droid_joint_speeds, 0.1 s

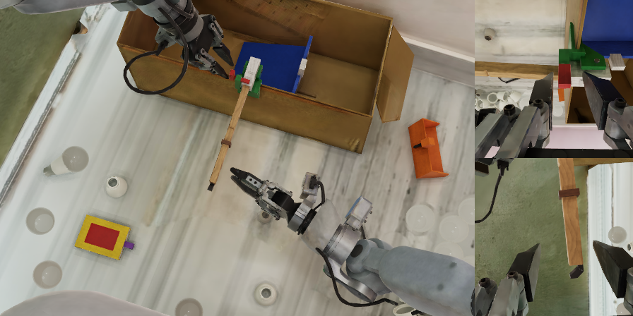R joints -12 61 -98 69 146 0 -60, 374 71 226, 28 96 -1, 1 -1 -100, 51. L joints -36 -64 123 -64 105 11 -43, 556 145 265, -1 -50 -87, 100 0 -1, 27. Camera 110 -14 1211, 29 9 -95, 30 -95 0

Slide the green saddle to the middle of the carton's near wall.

[0.00, 0.00, 0.00, 0.00, 0.00, 0.00, 0.00, 0.49, 0.00, 0.00, 0.00, 0.00, 0.00, 0.00, 0.00, 0.73]
